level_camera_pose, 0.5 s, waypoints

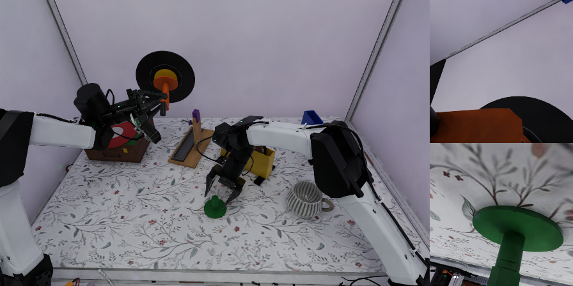R -10 600 439, -47 78 -42, 85 28 -44, 60. L -156 356 614, 93 -13 34, -5 88 46, 20. Camera 654, -1 65 76, 100 2 0
R497650360453578458585528456060 L461589403593487534495588546020

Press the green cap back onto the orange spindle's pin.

R500640362456583465587529460062 L461589404593487534495589546000
